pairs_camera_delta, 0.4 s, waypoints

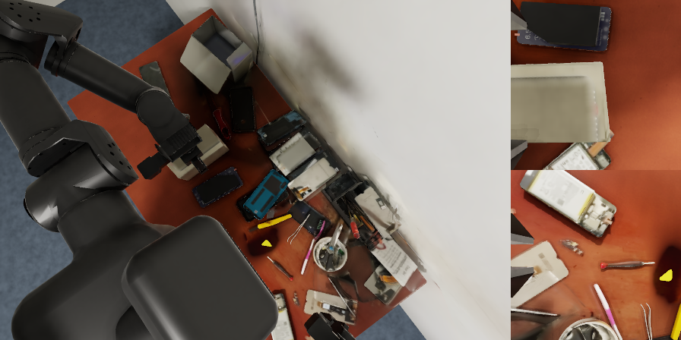R 184 426 862, -20 -4 98, 70 -71 11, 23. L -189 -43 942, 0 16 99, -61 -78 13, 100. Camera 1048, 0 -16 -99

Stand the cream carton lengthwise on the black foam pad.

R: position x=+0 y=+0 z=+0 grip=+1 | L: position x=-11 y=-16 z=+8 rotation rx=+0.0 ry=-0.2 rz=-1.8 grip=+1
